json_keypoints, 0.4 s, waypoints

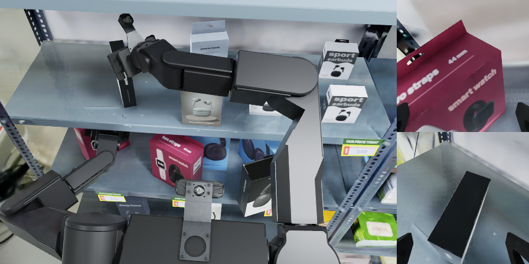R 473 220 561, 60 60 -52, 71 -71 0, 90. L 546 358 211, 87 28 -41, 16 -94 -31, 99. Camera -257 -20 1124, 65 4 -76, 7 -100 0
{"right": {"points": [400.2, 147.8, 623.1, 433.8, 259.2, 560.7, 511.7, 181.4, 560.7]}, "left": {"points": [441.4, 324.2, 259.9, 555.1, 301.7, 192.6, 536.4, 413.7, 229.4]}}

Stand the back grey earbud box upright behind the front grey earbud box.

{"right": {"points": [421.2, 173.9, 588.8, 453.7, 286.0, 526.3, 532.9, 206.9, 525.9]}, "left": {"points": [442.1, 323.7, 260.1, 556.0, 301.3, 193.0, 537.1, 413.2, 229.7]}}
